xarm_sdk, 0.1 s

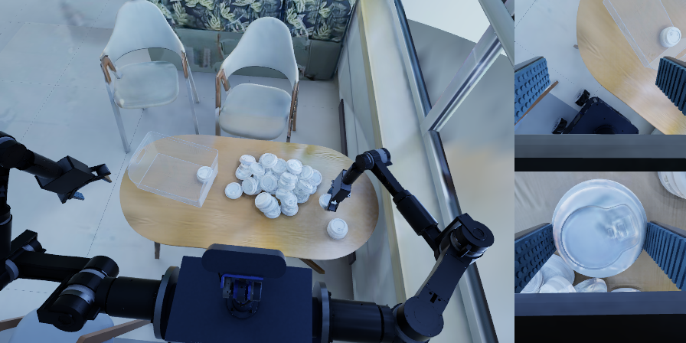R 532 -306 70, 7 12 -99, -99 16 -5, 73. L 308 497 426, 31 -1 -95, 61 -76 21, 84. Camera -133 -24 1296, 54 3 -84, 9 -100 3
right.set_servo_cartesian([532.1, -306.0, 70.4, -177.1, 7.4, -98.6])
right.set_gripper_position(735)
left.set_servo_cartesian([307.7, 496.5, 426.4, 167.6, -13.5, 41.9])
left.set_gripper_position(850)

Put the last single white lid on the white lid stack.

right.set_servo_cartesian([481.5, -328.3, 79.3, -178.7, 3.7, -90.8])
right.set_gripper_position(698)
